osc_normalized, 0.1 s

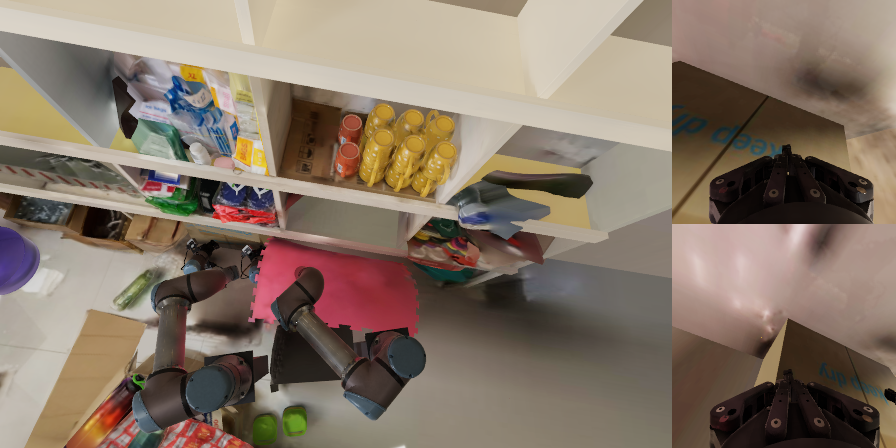R 607 211 190, 67 0 -74, -15 98 -13, 0. L 687 488 142, 68 -11 -73, -3 98 -18, 0. Camera 76 -3 1923, 34 -12 -93, -14 -99 7

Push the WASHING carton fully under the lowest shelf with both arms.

[0.000, 0.000, 0.000, 0.000, 0.000, 0.000, 1.00, 0.000, 0.000, 0.000, 0.000, 0.000, 0.000, 0.99]
